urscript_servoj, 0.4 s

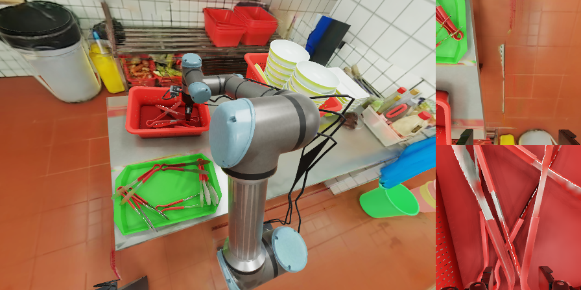R joints 90 -56 84 -118 -90 110, 682 -167 78, 0 0 -100, 94 -35 0, 51. L joints 73 -126 111 -102 -82 -16, 373 362 435, 47 0 -88, -1 100 -1, 87. Camera 82 0 776, 47 -31 -83, -32 -93 17
servoj([1.5687, -0.9759, 1.4708, -2.0615, -1.5654, 1.9209]) # right
rq_move(107) # right
servoj([1.2727, -2.1961, 1.9321, -1.7786, -1.4298, -0.2788]) # left
rq_move(1) # left

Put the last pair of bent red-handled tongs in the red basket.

servoj([1.5686, -1.0088, 1.4353, -1.9942, -1.5654, 1.9208]) # right
rq_move(109) # right
